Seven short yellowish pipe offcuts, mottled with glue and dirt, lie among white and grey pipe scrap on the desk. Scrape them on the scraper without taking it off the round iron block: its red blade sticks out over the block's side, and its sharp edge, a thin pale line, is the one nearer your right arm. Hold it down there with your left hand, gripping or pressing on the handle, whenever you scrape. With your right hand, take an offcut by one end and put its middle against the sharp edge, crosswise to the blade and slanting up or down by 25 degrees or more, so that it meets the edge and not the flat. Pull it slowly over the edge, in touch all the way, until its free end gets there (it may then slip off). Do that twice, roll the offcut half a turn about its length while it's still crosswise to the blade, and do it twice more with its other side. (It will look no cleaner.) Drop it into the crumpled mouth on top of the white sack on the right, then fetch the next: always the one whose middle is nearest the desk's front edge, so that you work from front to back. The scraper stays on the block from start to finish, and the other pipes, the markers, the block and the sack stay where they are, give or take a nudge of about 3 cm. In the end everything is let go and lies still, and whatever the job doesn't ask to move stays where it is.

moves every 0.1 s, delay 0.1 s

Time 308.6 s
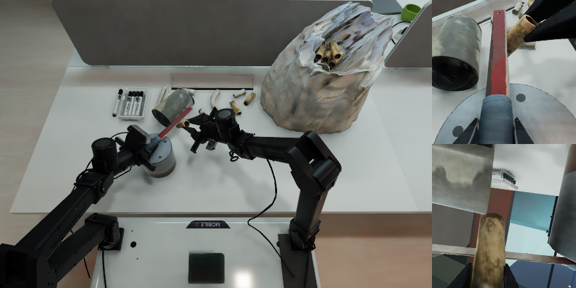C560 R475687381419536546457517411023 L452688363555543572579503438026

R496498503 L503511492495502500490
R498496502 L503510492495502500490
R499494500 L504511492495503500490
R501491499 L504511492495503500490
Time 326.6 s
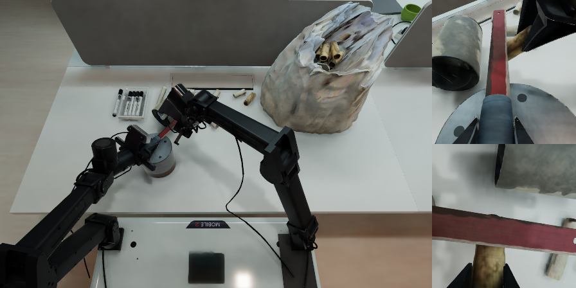C560 R476692381473589536546479586023 L452688363555543572579503439026

R503499499 L504510492494503499490
R503498500 L504510491494502500490
R503498500 L504511491495502500490
R502499499 L504511492495503499490
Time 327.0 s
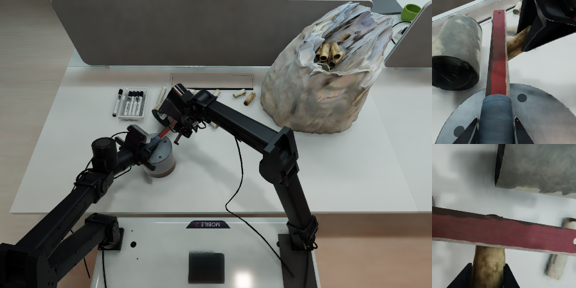C560 R476692380474590536546479586023 L452688363554543572579504439026

R502499499 L504511492494503499490
L504510492494503499490
L504511492494503499490
L504511491494503499490
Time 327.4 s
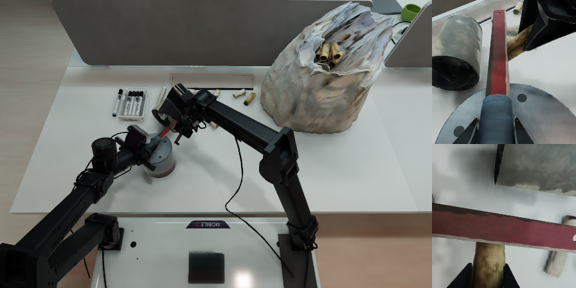C560 R477692380475590536546479586023 L452688363554543572579503439026

L504510492495503499490
L504510492495503499490
L504510492495503499490
R499498501 L504510492494503500490
R497496503 L504510492494503500490
R496495504 L504511491495502499490
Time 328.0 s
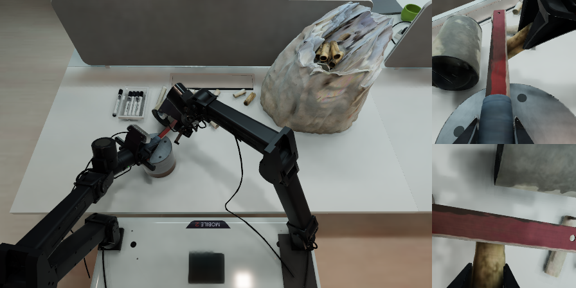C560 R476690381474590536546479586023 L452688363555543572579503439026

R496496503 L504510492495502499490
R498497502 L504510492495503499490
R498498501 L504511492494503499490
R499496500 L504510492494503499490
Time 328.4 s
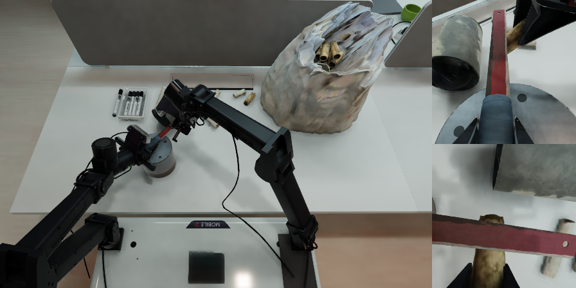C560 R475690381475590535546479586023 L452688363554543572579503439026

R501495500 L504510492494503499490
R503493498 L504511491495503499490
R505490496 L504510491495503499490
R506489495 L504510492495503500490
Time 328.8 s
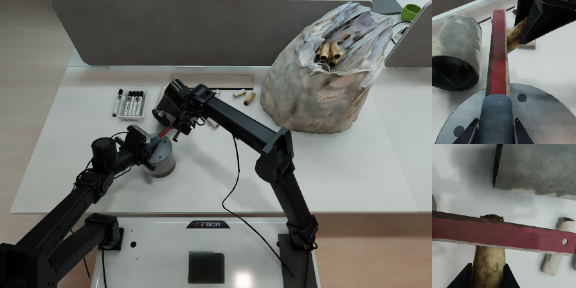C560 R477688380476591535546479586023 L452688363555542572579503439026

R506488495 L504511492494502500490
R506488495 L504511492494502500490
R507488495 L504510492495503499490
R506487496 L504510491495503499490
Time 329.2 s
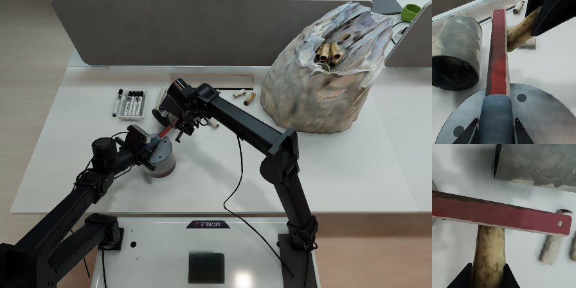C560 R479686378476591535546479586023 L452688363554543572579503439026

R506488496 L504510492495503499490
R506488496 L504510492495503499490
R506488496 L504510492495503499490
R507497495 L504510492495503499490
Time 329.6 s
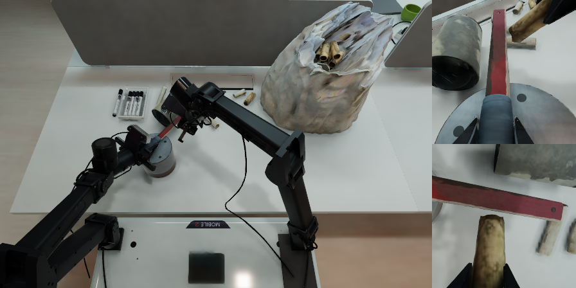C560 R481681376475590536546479586023 L452688363554543572579503439026

R509506494 L504510492495503499490
R508511495 L504510492495503499490
R506511496 L504510492495503499490
R497511503 L504510492495503499490
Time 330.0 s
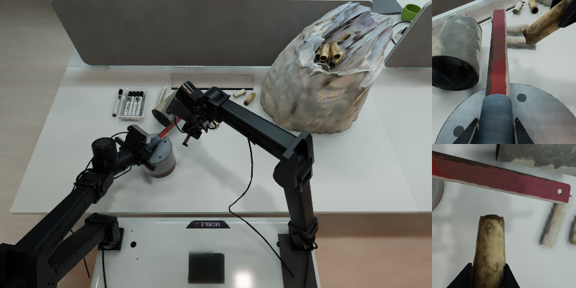C560 R485686374476591535546479586023 L452688363554543572579503439026

R489512509 L504510492495503499490
R482515515 L504510492495503499490
R479518517 L504510492495503499490
R481509515 L504510492495503499490
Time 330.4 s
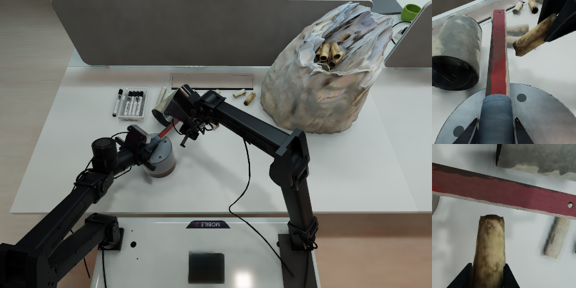C560 R480691378475590535546479586023 L452688363554543572579503439026

R485499512 L504510492495503499490
R490493507 L504510492495503499490
R494493504 L504510492495503499490
R497497501 L504510492495503499490
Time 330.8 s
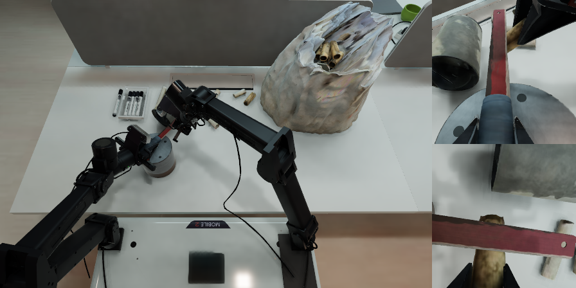C560 R476690382475590535546479586023 L452688363554543572579503439026

R497497501 L504510492495503499490
R498496501 L504510492495503499490
R499495500 L504510492495503499490
R501492498 L504510492495503499490
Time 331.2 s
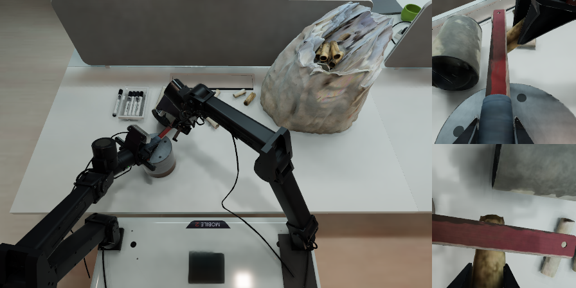C560 R476690381476591535546479586023 L452688363555543572579503439026

R504490496 L504510492495503499490
R506488495 L504510492495503499490
R506487495 L504510492494502499490
R505487495 L504510492494502499490
R505487495 L503511492495503499490
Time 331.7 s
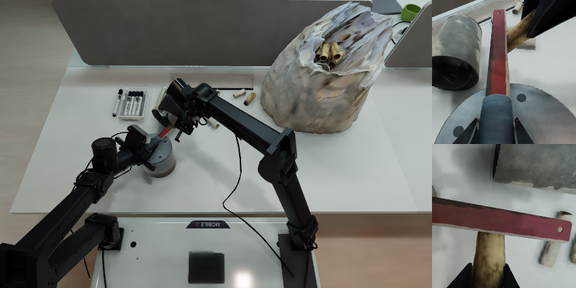C560 R479686379476591534546479586023 L452688363555543572579503439026

R505487496 L504510492495503499490
R505487496 L504510492495502500490
R505487496 L503510492495502500490
R505487496 L503510492494503499490
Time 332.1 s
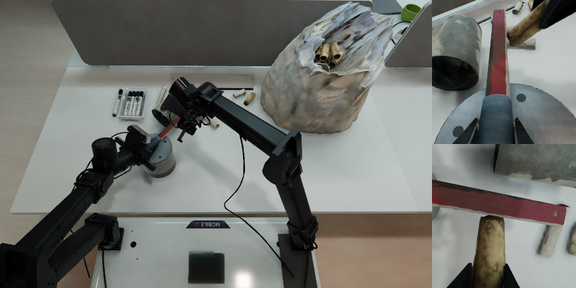C560 R481683377476591535546479586023 L452688363554543572579503439026

R507495495 L504510492494503499490
R509505493 L504510492495503499490
R508512493498503503490 L503510492495502500490
R507514494496505505490 L503510492495502500490
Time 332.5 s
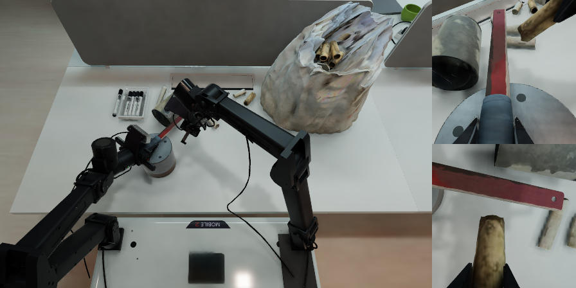C560 R484684374476591535546479586023 L452689363555543572579503438026

R503510497489511511490 L504510492495502499490
R499506499483516516490 L504511492495503499490
R495503501475523522490 L504510492495503499490
R492503501469528525490 L503510492495502499490
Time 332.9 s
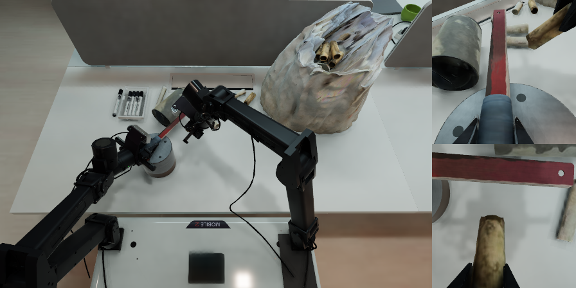C560 R485687375463591520567511573023 L452689363555543572579503438026

R491504500465531527490 L503510492495502499490
R491504499463532527490 L503510492495502499490
R489503500462533528490 L504510492494503499490
R489502501462533528490 L504510492494503500490
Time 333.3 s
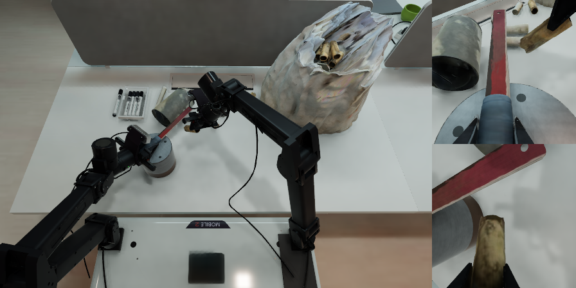C560 R483690375440580501578558524023 L452688363555543572579503438026

R489499501462534527490 L503510492495502499490
R489494503463534527490 L503511492495502499490
R488492504464535527490 L504510492495503499490
R489493505464536527490 L504510492495503500490
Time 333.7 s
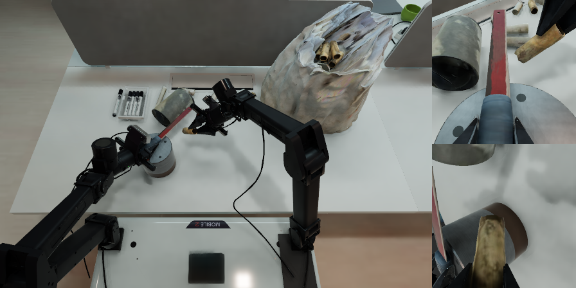C560 R480692375419559502553574459023 L452689363555543572579503438026

R490492506464537526490 L503510492494502500490
R491490507464537526490 L503510492494502499490
R492490508465538524490 L504511492495503499490
R492491508466538523490 L503510492495503499490
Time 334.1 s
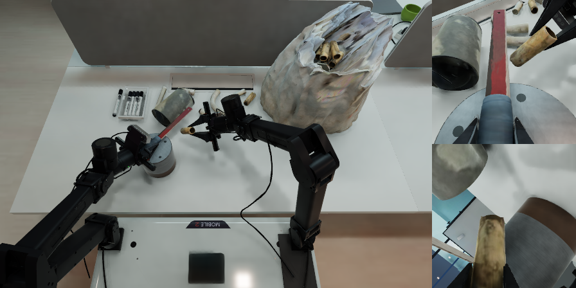C560 R478692377412543519510557418023 L452689363555543572579503438026

R494491508470536520490 L503510492495502499490
R495492509473532518490 L504510492494502500490
R496492508480524514490 L503510492494502500490
R498494506486518510490 L504511492495503499490
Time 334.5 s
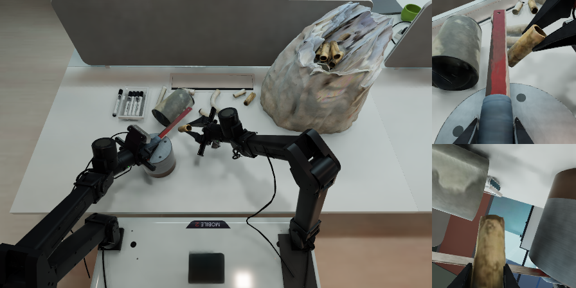C560 R476691379417537541466524409023 L452688363554543572579503439026

R499495504493510506490 L504511492495503499490
R500496503497504503490 L503510492495502499490
R499496501 L503510492494502499490
R499497500 L503510492494502499490
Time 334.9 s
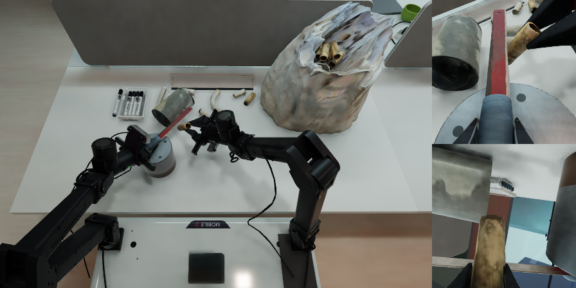C560 R476690381419537546457517411023 L452689363555543572579503438026

R500497500 L504510492495503500490
R500497500 L503510492495502500490
R500498500 L503511492494502499490
R500498500 L504511492494503499490
R500497500 L504510492494503499490
R500498500 L503510492495502500490
L503510492495502500490
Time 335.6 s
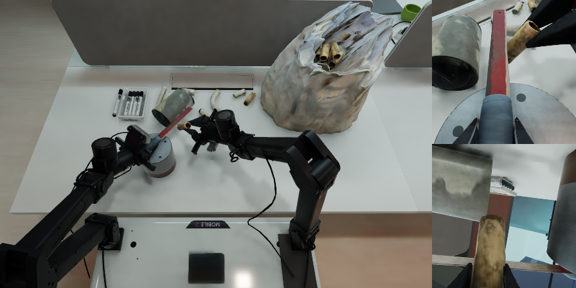C560 R476689381419536546457517411023 L452688363555543572579503438026

L504510492495503499490
L504510492495503499490
L503510492495503499490
L503510492494502499490
